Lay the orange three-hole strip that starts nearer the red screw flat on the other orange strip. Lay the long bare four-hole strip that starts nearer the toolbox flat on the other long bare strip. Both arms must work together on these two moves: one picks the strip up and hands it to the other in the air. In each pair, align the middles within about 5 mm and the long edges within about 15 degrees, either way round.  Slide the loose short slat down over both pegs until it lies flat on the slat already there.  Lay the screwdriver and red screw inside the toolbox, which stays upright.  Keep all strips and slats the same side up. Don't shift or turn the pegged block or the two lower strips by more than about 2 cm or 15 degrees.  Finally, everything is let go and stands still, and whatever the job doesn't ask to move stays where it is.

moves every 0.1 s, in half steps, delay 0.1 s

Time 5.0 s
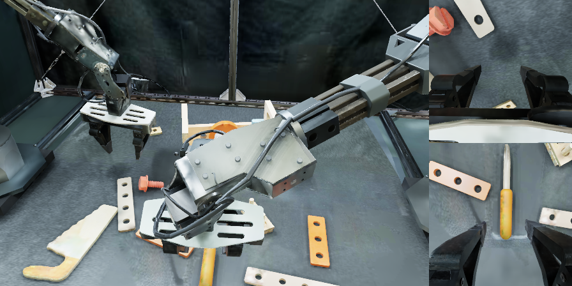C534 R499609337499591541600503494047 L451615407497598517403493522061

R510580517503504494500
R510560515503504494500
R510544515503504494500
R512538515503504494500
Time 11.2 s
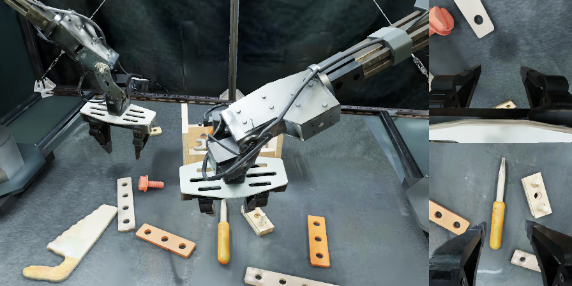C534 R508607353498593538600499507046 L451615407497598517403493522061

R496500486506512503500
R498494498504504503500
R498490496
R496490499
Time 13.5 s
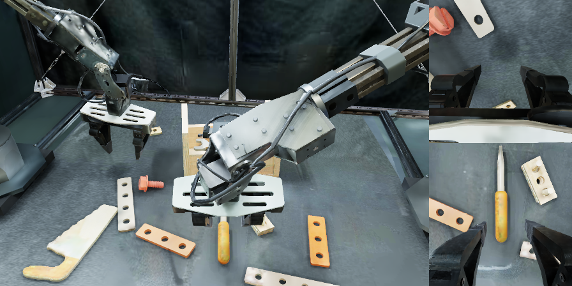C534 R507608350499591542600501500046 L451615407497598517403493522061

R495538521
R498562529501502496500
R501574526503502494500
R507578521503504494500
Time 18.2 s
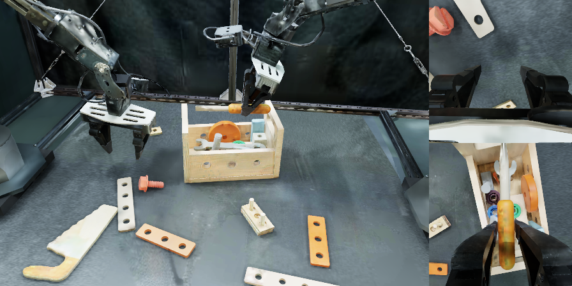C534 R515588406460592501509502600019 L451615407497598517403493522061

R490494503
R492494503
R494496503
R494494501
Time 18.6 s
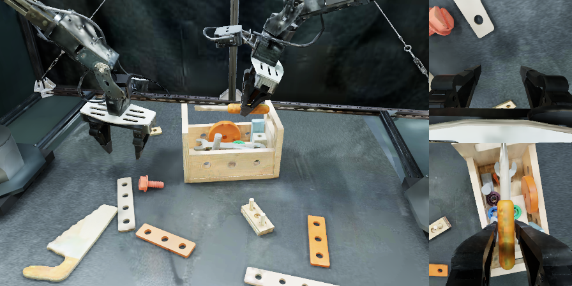C534 R515588406459591501509503600019 L451615407497598517403493522061

R496496502
R496494502
hold
hold
hold
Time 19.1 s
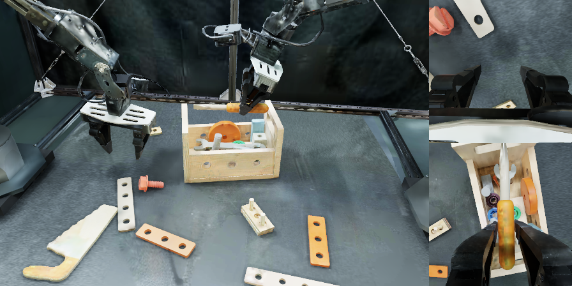C534 R514587406459591501509502600019 L451615407497598517403493522061

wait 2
R498508498 L500492500
R498514498 L500484500
R498540498 L507462491500512498500
R499562494 L516442482499524496500
R503576492 L535442457499554494500
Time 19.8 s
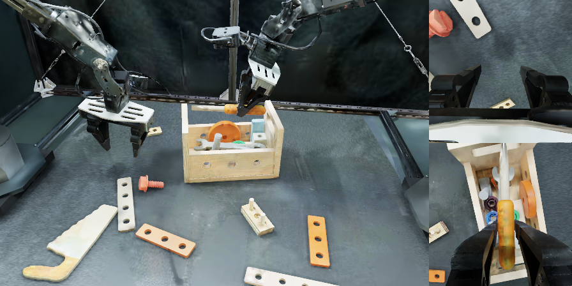C534 R513590407458591502509502600019 L451612407497598517404492526061

R505578491 L548452435499578492500
R507578491 L558470418501596490500
R507578491 L561484413502602488500
R507558493 L562496417506598485500
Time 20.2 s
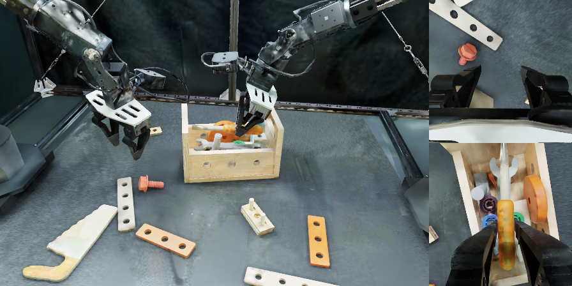C534 R513602407458591502509502600019 L457606396508598515429495570061

R507540491 L559504424510590485500
R509524491 L543508446509560489500
R509514489 L530508468505536493500
R509510491 L518504486501516496500
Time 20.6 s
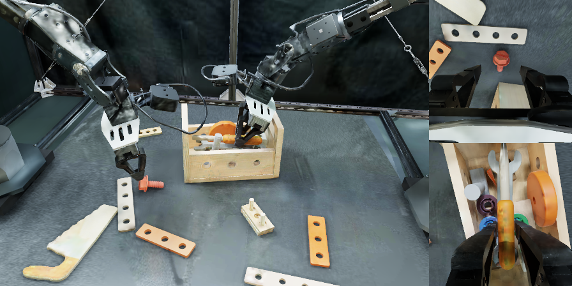C534 R513607407458591502510502600019 L465607384521597512470495595061

R509510491 L513500494501506496500
R509512491 L510498497
R509510491 L508496497
R507506491498498498514 L508496497
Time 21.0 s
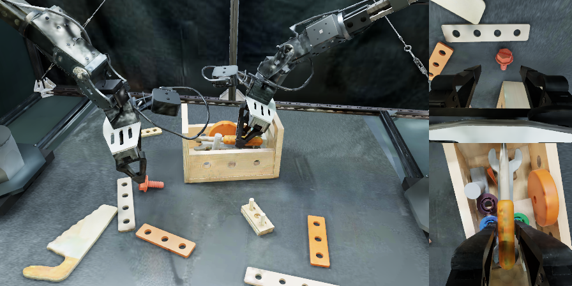C534 R513608407458591502510502600019 L466608384523597512474494596061

R503504494500496498512 L506498497
R502502498500498498508 L508496497
R502502498 L504498499
hold
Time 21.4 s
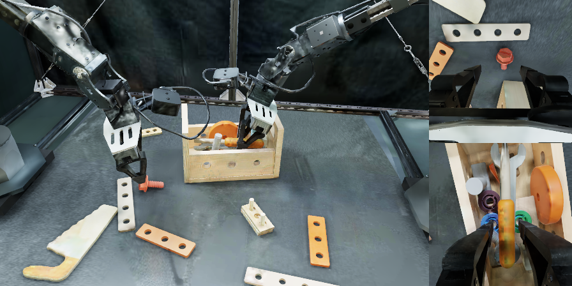C534 R514608406459591501508502600030 L466608383524596512474494596061

hold
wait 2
R498492498
R498484500
R496456499502498502500
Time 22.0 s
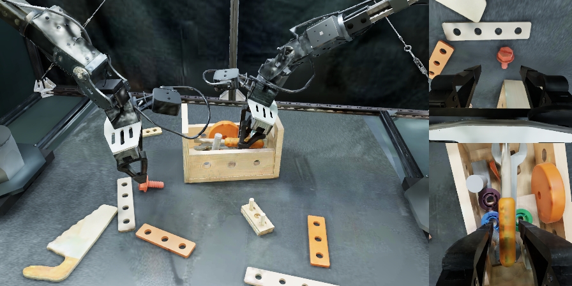C534 R515609406460592501508502600030 L467608383524596512474494597061

R491424495504496503500
R483398476518480500500
R478392454531464494500
R470394425547442486531
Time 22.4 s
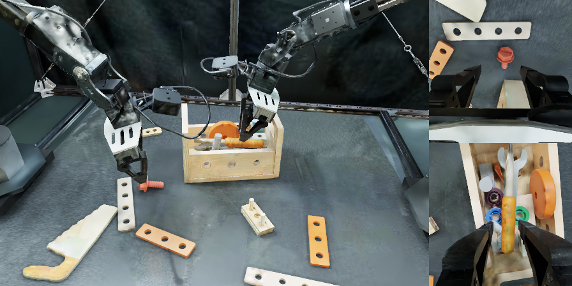C534 R514599404463593503501497600030 L467608383524596512474494597061

R468400409556428479531
R465404400559420472518
R465408398559418470500
R465412398556416465500
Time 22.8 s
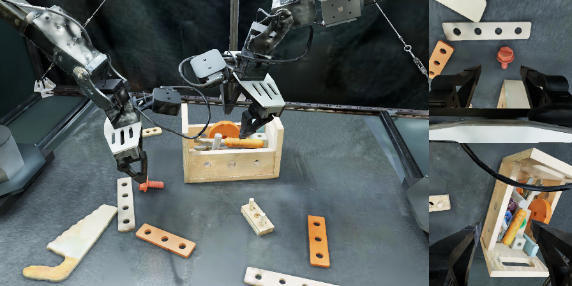C534 R509585387473595518455472585060 L467608383524596512474494597061

R467422397553416459500
R468428405547424458500
R472434411543432458500
R480452440528454470500
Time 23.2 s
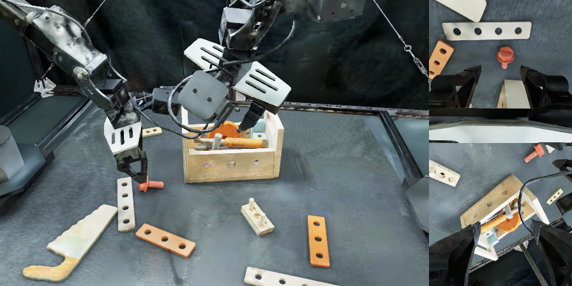C534 R504573369484592535413470539060 L467608383524596512474494597061

R487468463518472482500
R493480489509490493500
R496488501
R496488501
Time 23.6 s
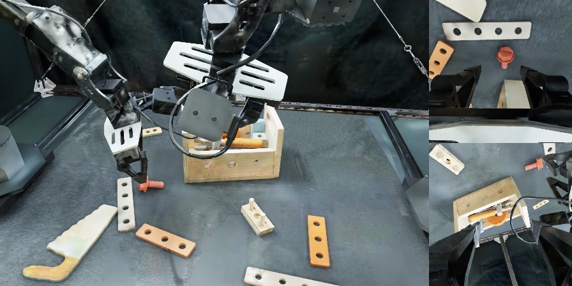C534 R502569363488590541405478521060 L467608383524596512474494597061

R496490499
R496492499
R498490498
R498492498
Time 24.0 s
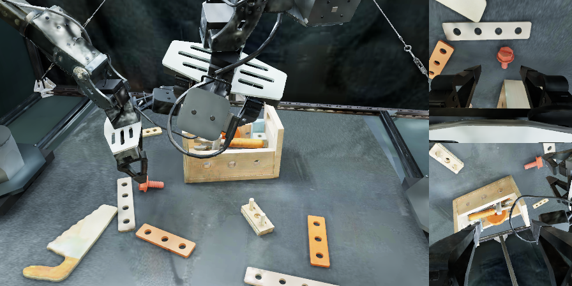C534 R502568363489590542405478521060 L467608383524596512474494597061

R498492500
hold
hold
hold
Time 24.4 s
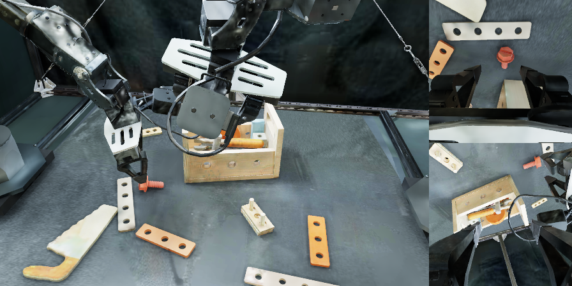C534 R501567363488590542405478521060 L467608383524596512474494597061

L501502506502502500495
L502506514504504499495
L503530520506506499500
L501552526506506501500
L495566521504504503500
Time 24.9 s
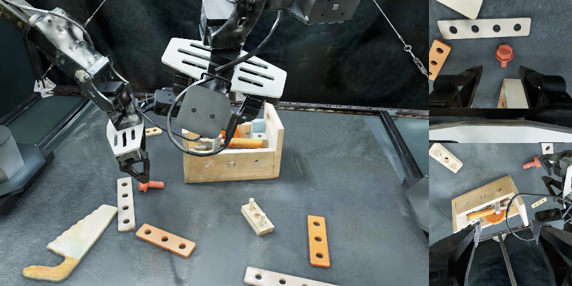C534 R501567363488590542405478521060 L468610385526596513477493597056

L492566515
L491550509
L491534507
L489520507
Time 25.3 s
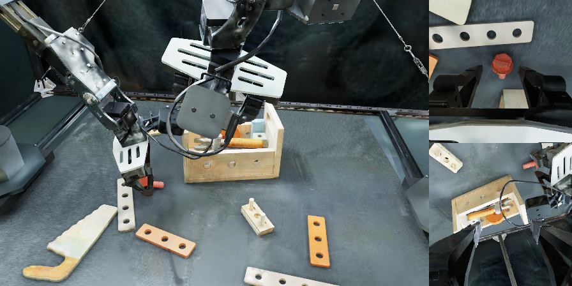C534 R501567363488590542405478521060 L469619386526596514478492597056

L487514508
L487510508
L487508508
L489508507
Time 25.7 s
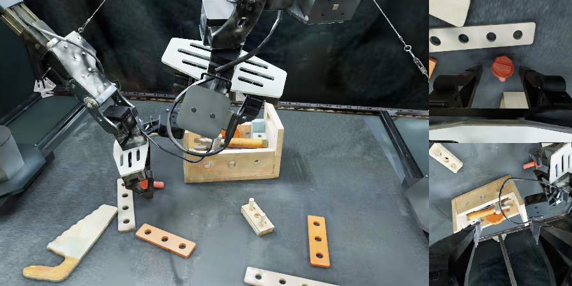C534 R501567363488590542405478521060 L469620386526596514479492597056

L489508507
L493504505
L494504503
hold
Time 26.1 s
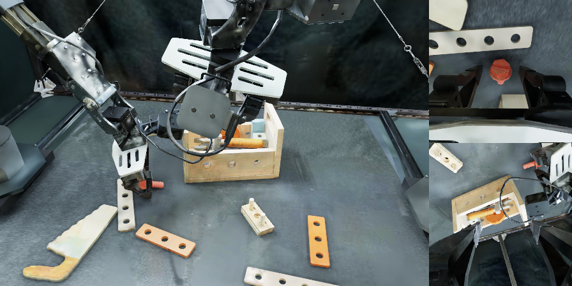C534 R501567363488590542405478521060 L467621387525596514478491597056

hold
hold
hold
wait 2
L500498500500502498460
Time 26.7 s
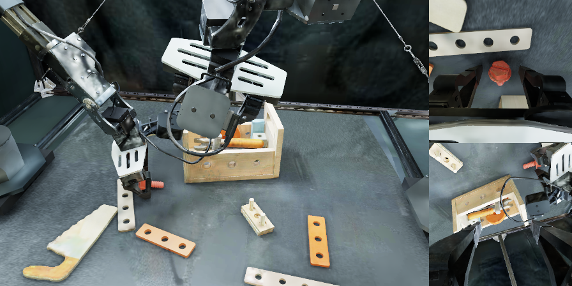C534 R501567363488590542405478521060 L467621387524596514478491597056

L500500500500502500460
L502498500500500500470
L502498500500500500481
L502498500500500498481
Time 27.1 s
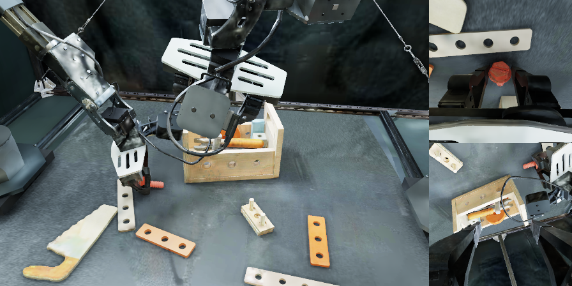C534 R501567363488590542405478521060 L467621387525596514478491597031

L502498500500500498481
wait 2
L502490502
L502484500
L502454500
L504426499
L508400499
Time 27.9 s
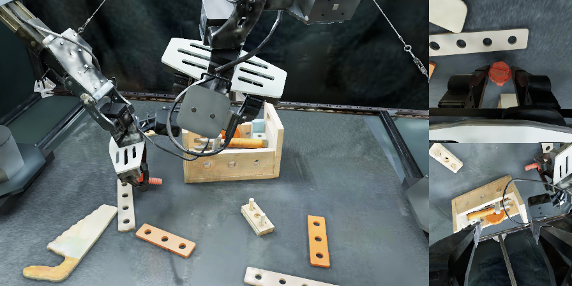C534 R501567363488590542405478521060 L466617387524596515479491597031

L510388497
L516378502
L523374505
L545372518498502498490
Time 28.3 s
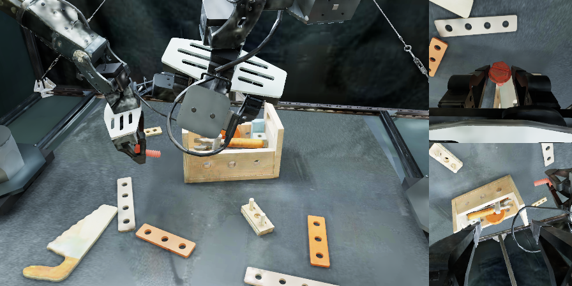C534 R501567363488590542405478521060 L467599388524596515479490597031

L562376530496502497490
L584392544496502497490
L597408552494504499490
L610432558494506499490
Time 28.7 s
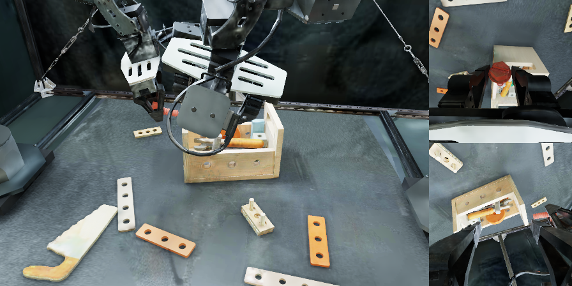C534 R501567363488590542405478521060 L478580393525596512481492598031

L617446564494504497490
L623472565494504497490
L623490565494506497490
L615524560496506497490
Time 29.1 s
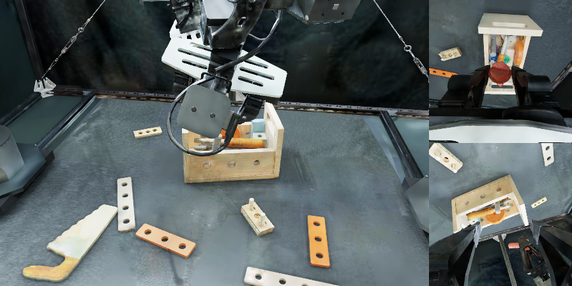C534 R501567363488590542405477521060 L499573404525597508485496599031

L606546557495506495490
L584572542495506495490
L566590530497504494490
L542588515497502494490
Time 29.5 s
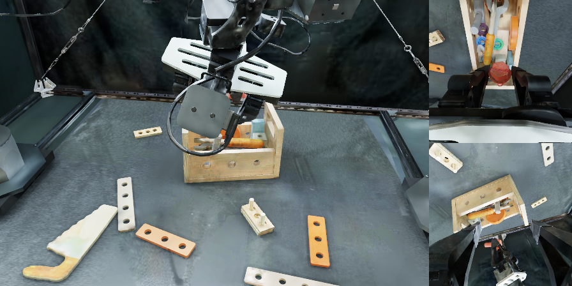C534 R501567363488590542405477521060 L514585414524597504487499599031

L527582507499502494490
L514568500
L506560501
L504536499
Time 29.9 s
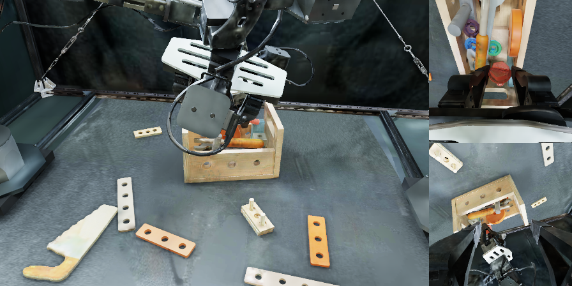C534 R501567363488590542405477521060 L518601415526597504488500599031

L504518498
L504504498
L504496499
L504494499
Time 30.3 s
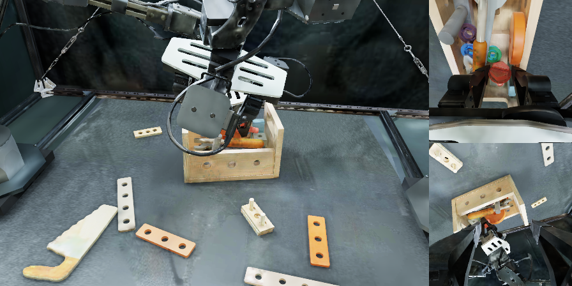C534 R501567363488590542405477521060 L518605415526596504488500599031

L504494499
L504494499
L504494499
L502492500
L500496500
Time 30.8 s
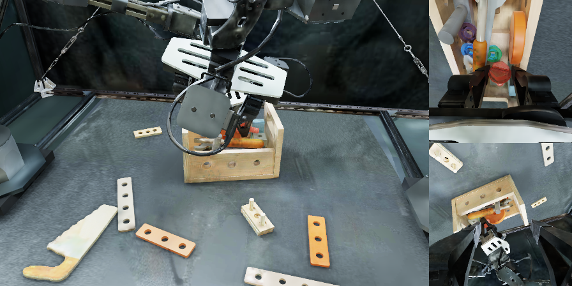C534 R501567363488590542405477521060 L518605415527596503488500599031

L502496500
L502494500
L502494500
L502496500
L500496500
hold
L502496500
hold
hold
hold
L502496500
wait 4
R512502498500498500500 L500498500500500500514
R522504495498494500500 L500498500500500500511
R563504488496478501500 L500490502500500500508
R598508477496464501500 L500480500
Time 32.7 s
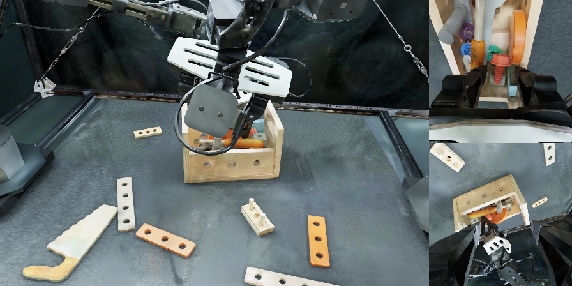C534 R504567363487590542404478518060 L518605415526596503488500599042

R622510464496436502500 L498452498
R632520461497416504500 L498424498
R599522467501410510500 L475418479502504500500
R563524474504414512500 L451424464502508504500
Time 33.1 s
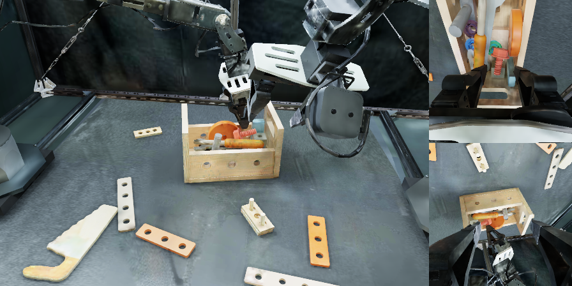C534 R525567357469590530406474479060 L517597415526596503489500599042

R522526483505442507500 L430454426503518510500
R499522492502468504500 L414486394504524516500
R494522501502488498500 L415512372504530518516
R497518504 L420522361504532518516
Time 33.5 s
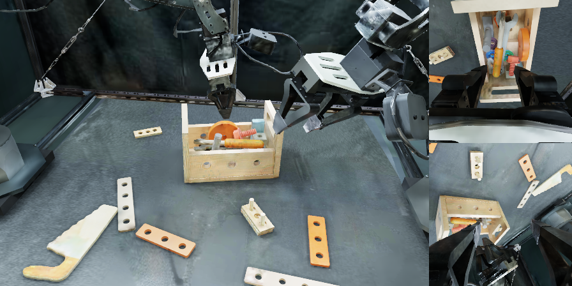C534 R530568354454587518421469447060 L506588404523597503498497600045

R499518504 L424534361503532520510
R501518504 L428540362505532520500
R499516504 L436548365505530520500
R499516504 L440554365503530520500
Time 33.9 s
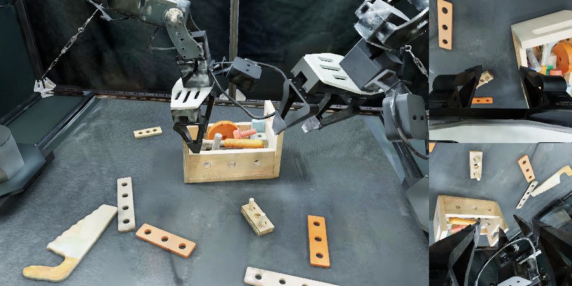C534 R529568354454587517421469447060 L495591380514599501518496598057

R499516504 L451566369503530520500
R500514502 L459582372503528520500
R500508500 L478596390502524518500
L496598408502520516500
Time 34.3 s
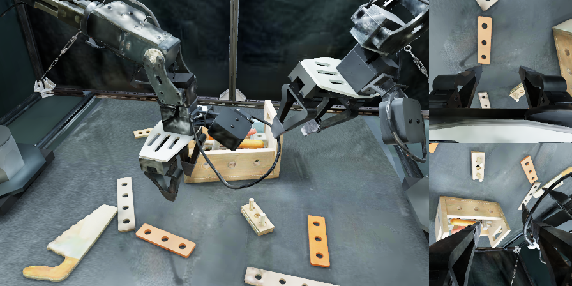C534 R529570354455588518421470447060 L488599357506600500535498593057

L507578443501512510500
L506558469501506508500
L502536488
L499524492
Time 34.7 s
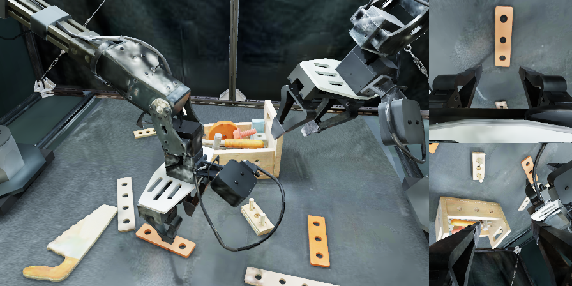C534 R529570354456588518421471447060 L488609347502600499541500591057

L498518496
L496516497
L496518497
L494520499
